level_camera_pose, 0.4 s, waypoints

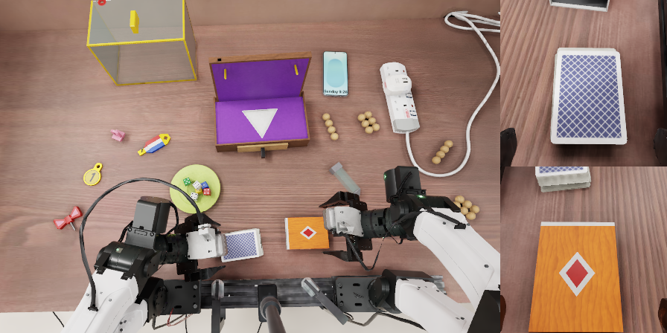R 169 727 79, -71 70 -1, -1 1 100, 96. L -78 730 43, 70 71 9, 14 -1 -99, 89. Camera 785, -1 95 30, 100 1 0
R542682270429570499499501600096 L481682261570571509514499401089

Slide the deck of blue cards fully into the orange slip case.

R539691269429570499498499600096 L485692261568572511515500401090
